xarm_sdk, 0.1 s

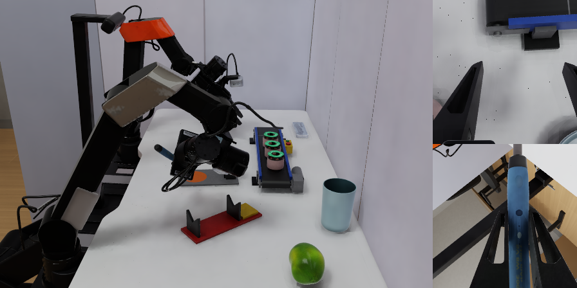R 222 -145 120, -43 75 -51, -18 -62 -76, 15. L 381 283 72, 71 -4 -70, -7 -100 -1, 63. Camera 354 -1099 573, -3 92 -40, 100 4 0
right.set_servo_cartesian([222.1, -145.3, 120.4, -123.7, 23.4, 15.0])
right.set_gripper_position(132)
left.set_servo_cartesian([381.5, 283.0, 71.6, -179.0, -45.7, -4.5])
left.set_gripper_position(568)

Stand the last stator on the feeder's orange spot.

right.set_servo_cartesian([222.1, -145.2, 120.4, -123.7, 23.4, 15.0])
right.set_gripper_position(0)
left.set_servo_cartesian([366.4, 319.5, 70.4, -179.7, -43.9, 1.0])
